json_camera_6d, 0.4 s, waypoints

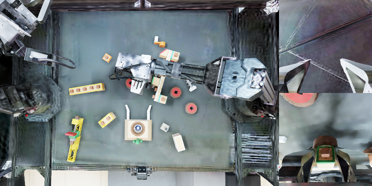R 57 -52 642, 50 20 84, 30 -95 5, 31. L -188 -221 301, 66 -73 15, -33 -11 94, 60. Camera 700, -2 -4 -100
{"right": {"position": [0.057, -0.052, 0.642], "rotation": [-0.811, -0.230, 0.538, 0.302, -0.952, 0.047], "gripper": 0.031}, "left": {"position": [-0.188, -0.221, 0.301], "rotation": [0.672, 0.672, 0.310, -0.326, -0.107, 0.939], "gripper": 0.060}}

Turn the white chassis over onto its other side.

{"right": {"position": [0.055, -0.052, 0.651], "rotation": [-0.825, -0.206, 0.527, 0.267, -0.963, 0.041], "gripper": 0.000}, "left": {"position": [-0.194, -0.169, 0.333], "rotation": [0.688, 0.683, -0.244, -0.063, 0.392, 0.918], "gripper": 0.060}}
